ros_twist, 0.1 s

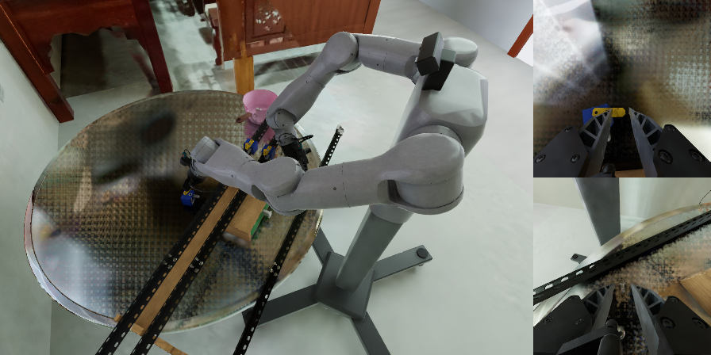R 306 -83 16, -53 31 -79, 50 86 0, 24. L 650 148 59, 49 -3 -87, -4 -100 1, 25. Camera 120 640 940, 26 -56 -78, -91 -42 0

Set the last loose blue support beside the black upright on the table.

right_twist: {linear: {x: 0.000, y: 0.000, z: 0.000}, angular: {x: 0.00, y: 0.00, z: 0.00}}
right_gripper: {position: 0.024}
left_twist: {linear: {x: 0.000, y: 0.000, z: 0.000}, angular: {x: 0.00, y: 0.00, z: 0.00}}
left_gripper: {position: 0.026}
